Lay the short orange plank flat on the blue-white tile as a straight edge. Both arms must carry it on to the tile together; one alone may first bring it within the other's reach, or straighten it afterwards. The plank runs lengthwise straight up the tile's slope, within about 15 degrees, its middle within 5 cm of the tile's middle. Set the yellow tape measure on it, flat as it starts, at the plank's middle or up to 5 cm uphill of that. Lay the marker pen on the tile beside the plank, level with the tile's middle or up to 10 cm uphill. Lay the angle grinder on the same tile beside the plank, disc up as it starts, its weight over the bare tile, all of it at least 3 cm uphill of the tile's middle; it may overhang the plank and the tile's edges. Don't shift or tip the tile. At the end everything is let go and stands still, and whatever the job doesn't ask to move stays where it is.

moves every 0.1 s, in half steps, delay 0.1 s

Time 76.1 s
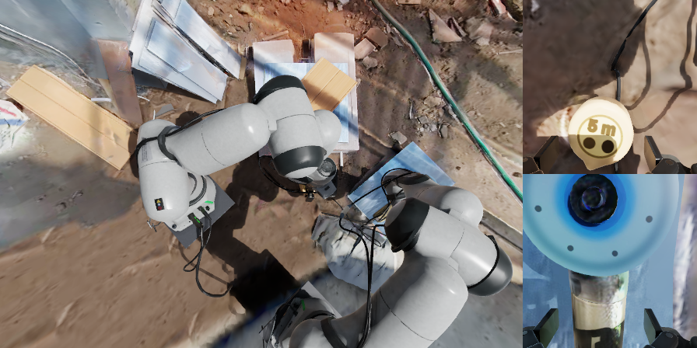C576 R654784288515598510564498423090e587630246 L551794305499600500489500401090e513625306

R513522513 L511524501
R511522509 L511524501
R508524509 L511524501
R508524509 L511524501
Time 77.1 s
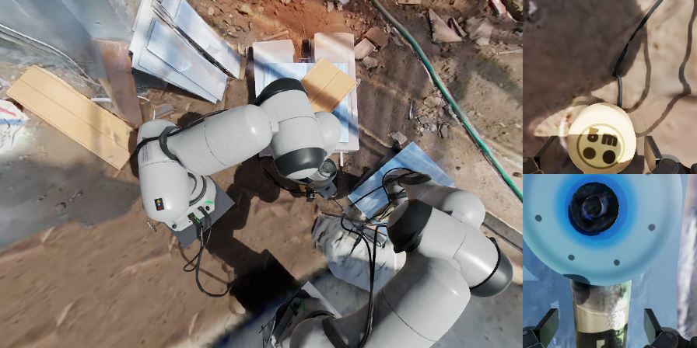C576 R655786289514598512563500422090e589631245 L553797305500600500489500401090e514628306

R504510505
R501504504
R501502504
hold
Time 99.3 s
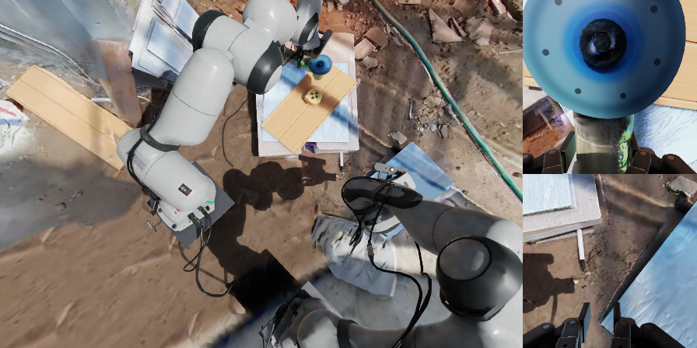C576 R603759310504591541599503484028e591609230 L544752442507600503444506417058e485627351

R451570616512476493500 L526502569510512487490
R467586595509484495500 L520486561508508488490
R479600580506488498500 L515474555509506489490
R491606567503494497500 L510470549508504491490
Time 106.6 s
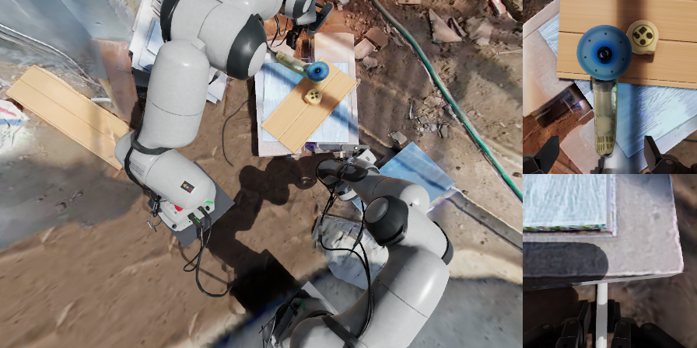C576 R595798342502588547600500496028e584653251 L537721442511599504440510420090e475606346

R499500498500500500472 L502502506
R499500498500500500487 L502502506
R499500498500500500489 L502502506
R499500498500500500489 L502502506
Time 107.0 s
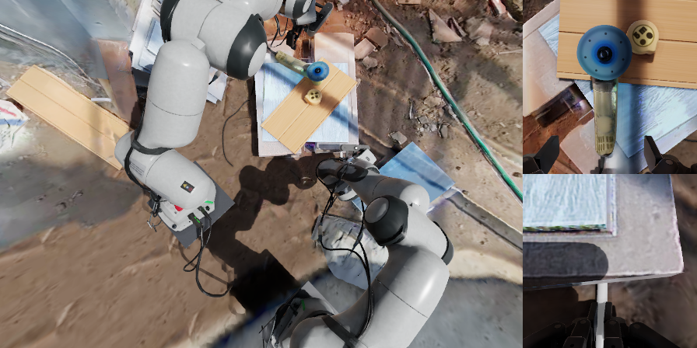C576 R595798342502588547600500496011e584653251 L537721443511599504440510420090e475606346

R499500498500500500489 L502502506
L504502505
L504502505
L504502505
L504502505
L503504503
L503504503
R497494471 L501504502
R497488443
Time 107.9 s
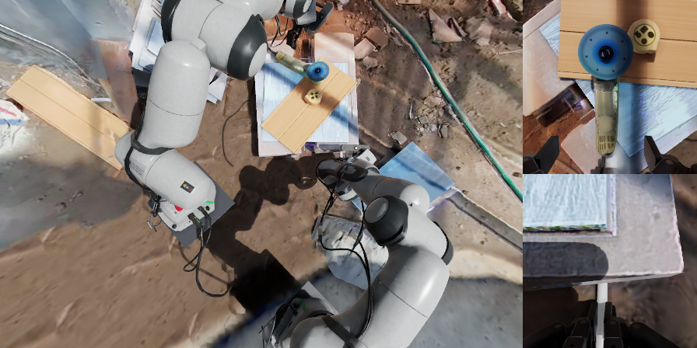C576 R595798342502588547600500496011e584653251 L537721443511599504440510420090e475606346

R495480416
R492474394
R493434401
R493394417498498504490
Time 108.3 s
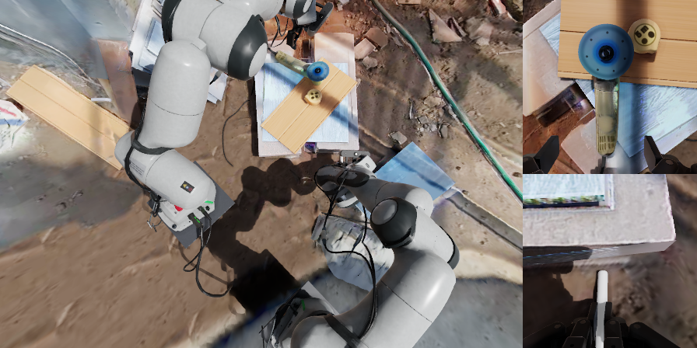C576 R595798332504588547600499493011e588649248 L538721443511599504440510420090e475606346

R492346447500500503490
R490314469
R488306492500504500490
R487310503497510500490
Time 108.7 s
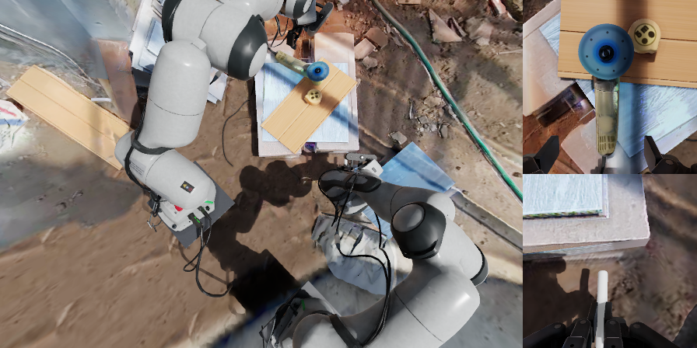C576 R596779330504587550600500492011e589635245 L538721443511599504440510420090e475606346

R485358538497520500490
R482400575497526500490
R482446609502530499490
R484478633503532497490
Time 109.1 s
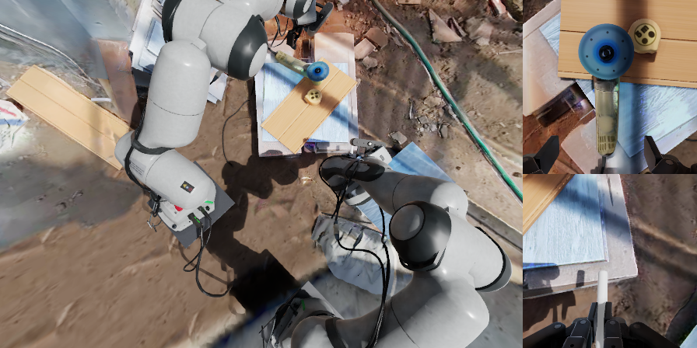C576 R594761339509587549598500481011e577621247 L538721443511599504440510420090e475606346

R491496651506532498490
R498506660506534498490
R502512668507534496490
R505514671509534495490
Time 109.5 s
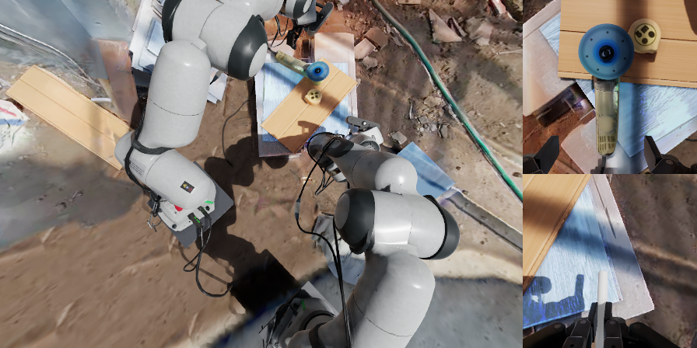C576 R591759358517587546593500464011e554626257 L538721443511599504440510420090e475606346

R503516675512532493490
R500518677512530493490
R500536656512524493490
R502552636510518494490
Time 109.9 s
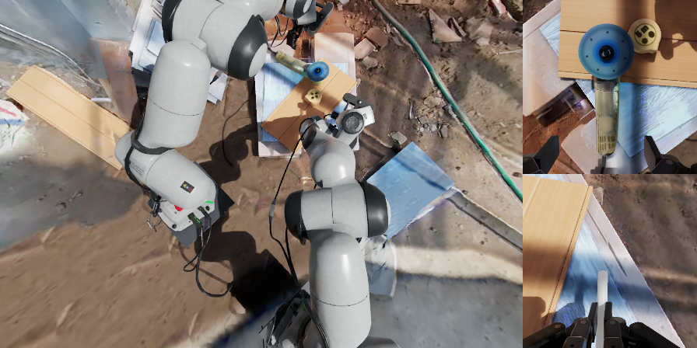C576 R590759380528585544585500448011e537644262 L538721443511599504440510420090e475606346

R503566594509508495490
R506570560506502495490
R505558535505498496490
R505538525e546562490
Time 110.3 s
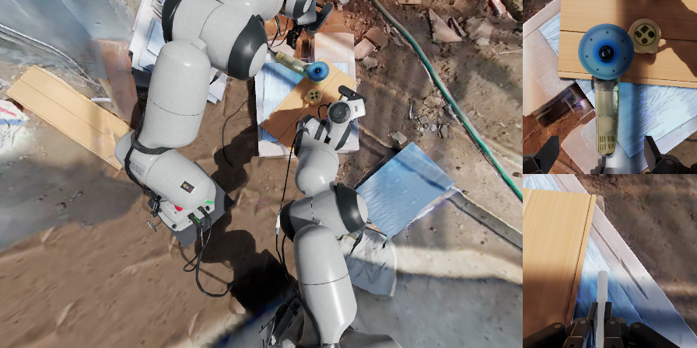C576 R590768389531584545582500443011e536663262 L538721443511599504440510420090e475606346

R504512523e537532495
R500500500500500500490
R500500500
R500498497
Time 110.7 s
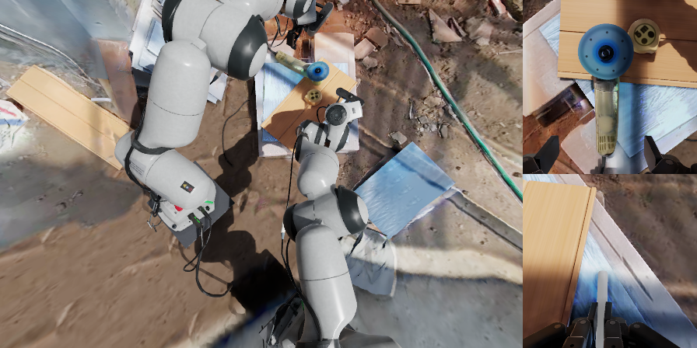C576 R590772390533583545582498443011e538668261 L538721443511599504440510420090e475606346

R499496496
R501498494
R501498494500500500519
R501498494500500500519
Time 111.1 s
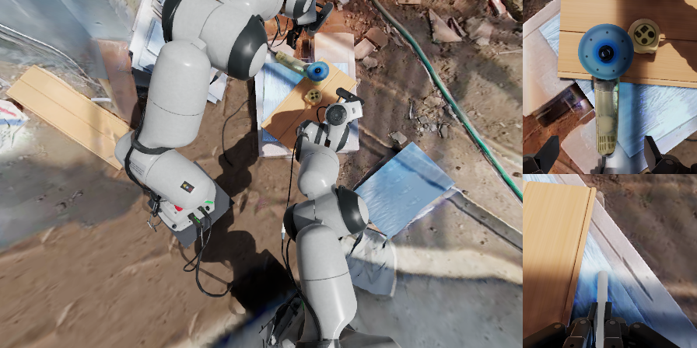C576 R590772390533583545582498443011e539668261 L538721443511599504440510420090e475606346

R501498494500500500519
R499496496500500500511
R497494497
R497494497
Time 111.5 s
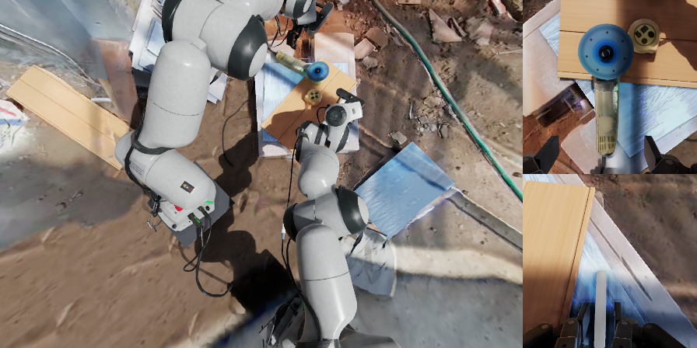C576 R590772389533583546582498443030e538668261 L538721443511599504440510420090e475606346

R497494497
R497494497
R497494497
R497494497
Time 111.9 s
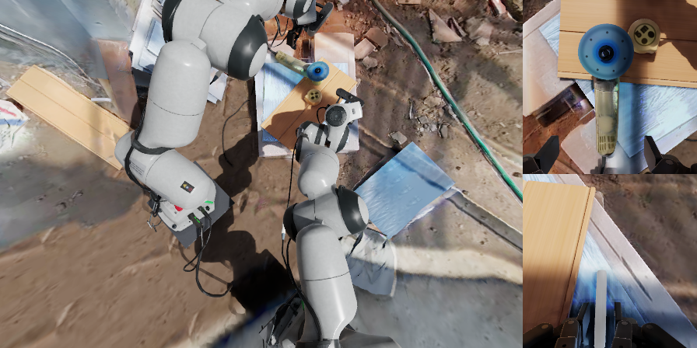C576 R590772389533583546582498443030e538667261 L538721443511599504440510420090e475606346

R499494498
R498466494
R497436490
R493404470
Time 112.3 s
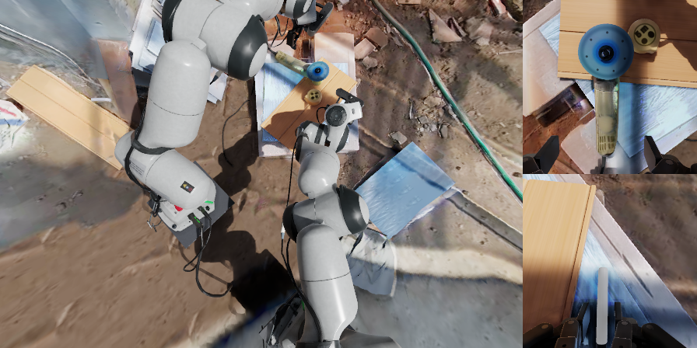C576 R589770389533583546582500443030e537662262 L538721443511599504440510420090e475606346

R488384448496498501500
R481374406490498503500
R481372368487498506500
R480374339487500506500
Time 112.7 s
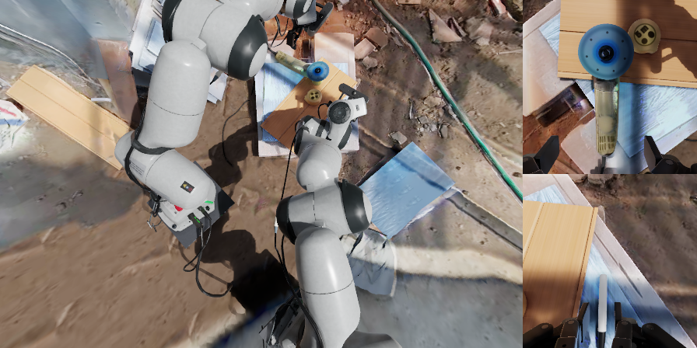C576 R588754383532583545583499444030e532644261 L538721443511599504440510420090e475606346

R483376321486502509500
R491408359491502508500e487334441
R501440405494502505500
R513466450
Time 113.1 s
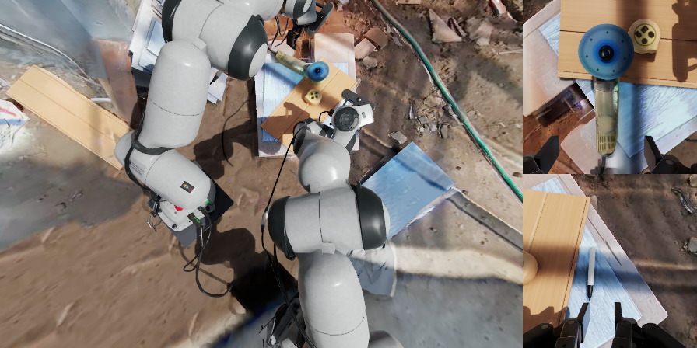C576 R583742365529587541583498445030e528621256 L538721443511599504440510420090e475606346

R526484484
R531494500
R532494507505504496500
R533490511505504496500
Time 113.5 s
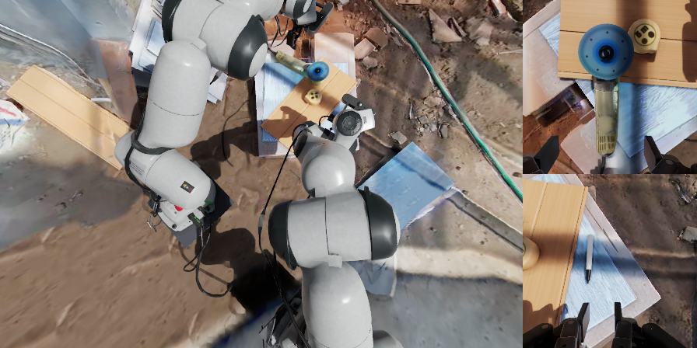C576 R581740359527588539583499445030e528614253 L538721443511599504440510420090e475606346

R534488513505504496500
R534488513505504496500
R534488513505504496500
R534488513505504496500
R534488513505504496500
R533488514505504496500
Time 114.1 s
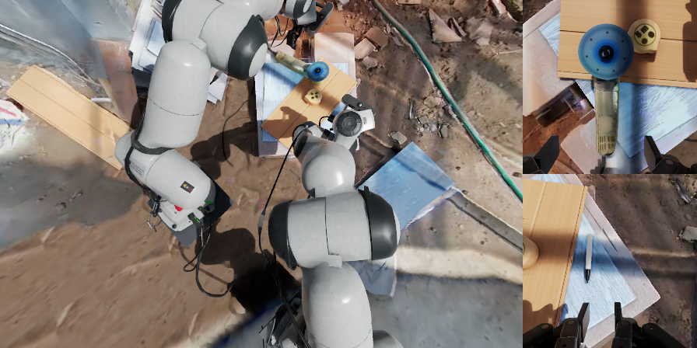C576 R582740359528588539583499444030e528614253 L538721443511599504440510420090e475606346

R524492514
R513496515
R504500515
R503502513
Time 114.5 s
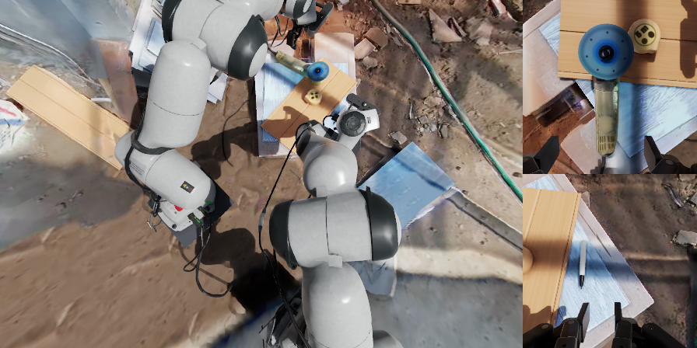C576 R585738359529587540582499443030e528614253 L538721443511599504440510420090e475606346

R503502513
R503502513
R503502513
R503502513
R502504512
R504506507
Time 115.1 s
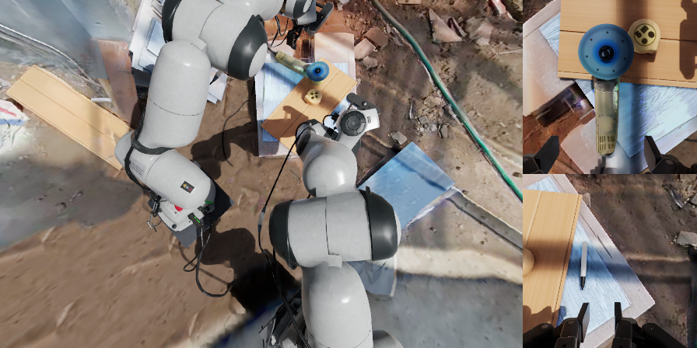C576 R585738360529587540582499443030e528614253 L538721443511599504440510420090e475606346

R504506505
R503504503
R503502503
hold
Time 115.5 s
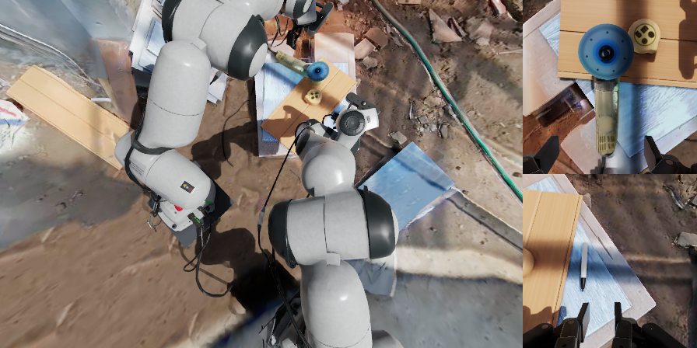C576 R585739361529587540582499443030e528615253 L538721443511599504440510420090e475606346

hold
hold
hold
hold
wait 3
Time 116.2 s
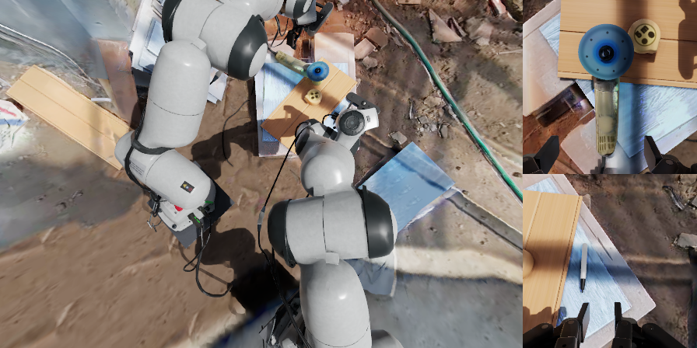C576 R585739361529587540582498443030e528616254 L538721443511599504440510420090e475606346

hold
hold
hold
hold
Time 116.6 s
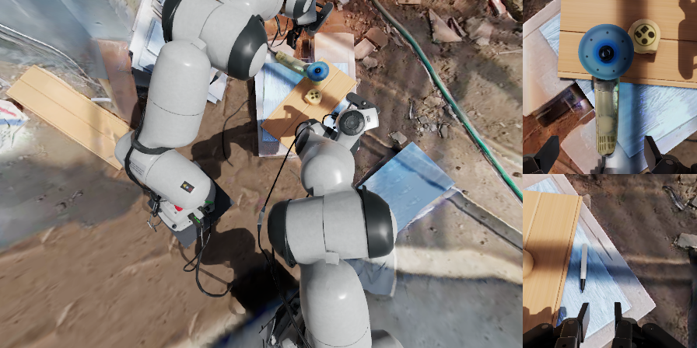C576 R585739361529587540582498443030e528616254 L538721443511599504440510420090e475606346

hold
hold
hold
hold
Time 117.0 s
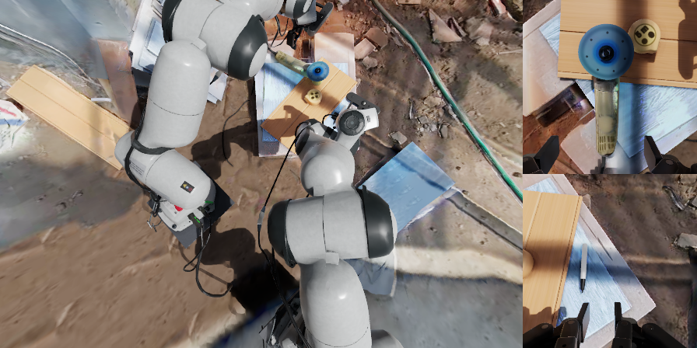C576 R585739361529587540582498443030e528616254 L538721443511599504440510420090e475606346

hold
hold
hold
hold
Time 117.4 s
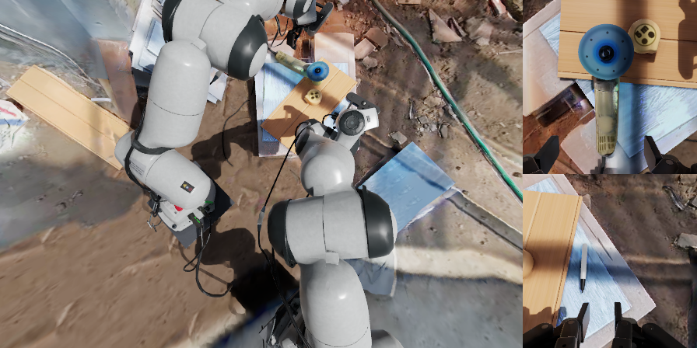C576 R585739361529587540582498443030e528616254 L538721443511599504440510420090e475606346

done
